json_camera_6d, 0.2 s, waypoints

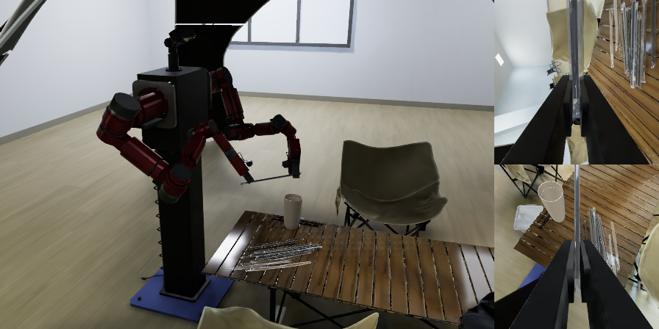R 9 60 1820, 54 75 37, 22 30 -93, 5. L 209 41 1862, 2 70 -71, 1 71 70, 6. Camera 976, 0 -94 -34
{"right": {"position": [0.009, 0.060, 1.820], "rotation": [0.809, -0.587, 0.005, 0.223, 0.300, -0.928], "gripper": 0.005}, "left": {"position": [0.209, 0.041, 1.862], "rotation": [-1.000, 0.017, -0.006, 0.009, 0.715, 0.699], "gripper": 0.006}}

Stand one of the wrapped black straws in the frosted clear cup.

{"right": {"position": [0.009, 0.060, 1.820], "rotation": [0.809, -0.587, 0.005, 0.224, 0.300, -0.927], "gripper": 0.002}, "left": {"position": [0.209, 0.041, 1.863], "rotation": [-1.000, 0.017, -0.006, 0.009, 0.715, 0.699], "gripper": 0.005}}
